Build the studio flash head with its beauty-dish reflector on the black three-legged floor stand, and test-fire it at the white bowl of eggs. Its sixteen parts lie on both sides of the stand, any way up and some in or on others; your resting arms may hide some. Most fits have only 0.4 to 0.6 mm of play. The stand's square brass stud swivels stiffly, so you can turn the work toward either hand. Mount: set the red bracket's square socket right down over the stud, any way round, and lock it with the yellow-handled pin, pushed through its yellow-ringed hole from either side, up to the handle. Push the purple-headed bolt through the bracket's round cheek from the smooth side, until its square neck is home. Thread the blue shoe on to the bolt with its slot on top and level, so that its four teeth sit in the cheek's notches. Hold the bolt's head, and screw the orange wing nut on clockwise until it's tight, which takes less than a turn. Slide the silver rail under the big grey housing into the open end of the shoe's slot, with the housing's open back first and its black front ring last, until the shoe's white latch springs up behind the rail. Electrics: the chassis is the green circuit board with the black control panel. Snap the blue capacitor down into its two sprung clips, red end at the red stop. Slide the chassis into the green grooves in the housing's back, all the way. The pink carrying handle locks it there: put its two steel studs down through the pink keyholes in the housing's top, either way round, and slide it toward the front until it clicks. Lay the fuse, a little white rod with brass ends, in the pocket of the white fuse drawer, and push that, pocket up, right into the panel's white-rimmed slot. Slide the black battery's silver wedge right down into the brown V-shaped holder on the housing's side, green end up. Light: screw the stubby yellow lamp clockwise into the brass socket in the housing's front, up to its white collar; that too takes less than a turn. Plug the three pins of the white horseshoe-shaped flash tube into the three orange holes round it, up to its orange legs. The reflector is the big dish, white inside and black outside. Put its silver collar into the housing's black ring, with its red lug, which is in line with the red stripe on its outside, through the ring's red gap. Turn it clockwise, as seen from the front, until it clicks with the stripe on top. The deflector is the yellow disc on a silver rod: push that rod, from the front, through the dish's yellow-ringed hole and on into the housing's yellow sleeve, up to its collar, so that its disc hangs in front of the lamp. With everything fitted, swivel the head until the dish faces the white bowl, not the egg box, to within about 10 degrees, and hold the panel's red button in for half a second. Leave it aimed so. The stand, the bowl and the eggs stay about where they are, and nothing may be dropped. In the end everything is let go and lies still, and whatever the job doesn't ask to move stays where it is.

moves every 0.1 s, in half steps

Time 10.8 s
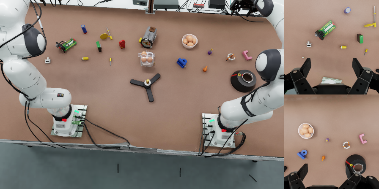C569 R645719458499600499599501487088e639656340 L366722478497600494599504512089e375658363

L524518501498498500472
L548536502498496498472
L562548503498494498472
L578556507498492496488
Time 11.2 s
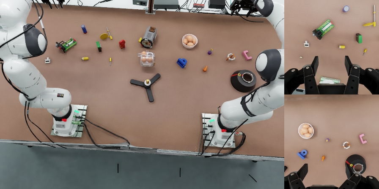C569 R645719458499600499599501487088e639656340 L371727478497600493599504513060e376658363

L584558507498490496500
L588558506498490496500
L568542505500492496500
L568542505500492494500
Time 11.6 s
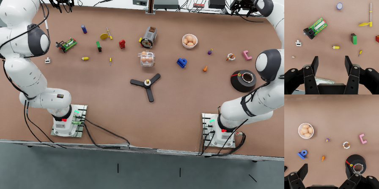C569 R645719458499600499599501487088e639656340 L382735479497600491599504516061e378659365

L572542507500490494500
L580546507500490494500
L568538507500492496500
L572542507498492496500
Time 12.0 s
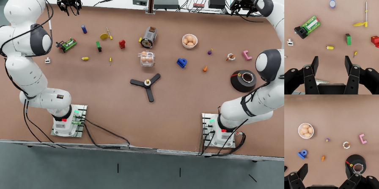C569 R645719458499600499599501487088e639656340 L392742479498599490598503519061e380660367

L576544507498492494500
L584548509498490494500
L568538509500492494500
L570540509498492496500
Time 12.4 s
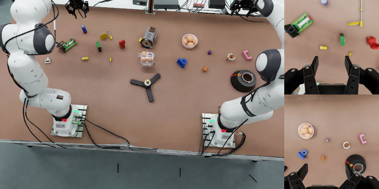C569 R645719458499600499599501487088e639656340 L401748480500599488598503521061e382662371

L574542509498490494500
L584546509498490494500
L571536511500492496500
L573538511500492496500
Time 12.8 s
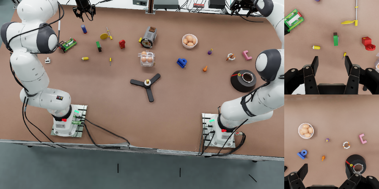C569 R645719458499600499599501487088e639656340 L411755480501599487597502524061e385664374

L577540513498490496500
L585544515498490494500
L571534515498492494500
L575538517498492494500
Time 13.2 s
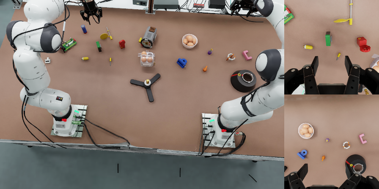C569 R645719458499600499599501487088e639656340 L421762480502599485596502527061e387667377

L577540517498490494500
L587546516498490494500
L573536515498490496500
L575540515498490496500
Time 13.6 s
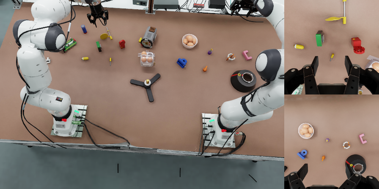C569 R645719458499600499599501487088e639656340 L430769480503599484596502530061e390670381

L577542515498490494500
L585548517498490494500
L571538515498492494500
L573542513496490494500
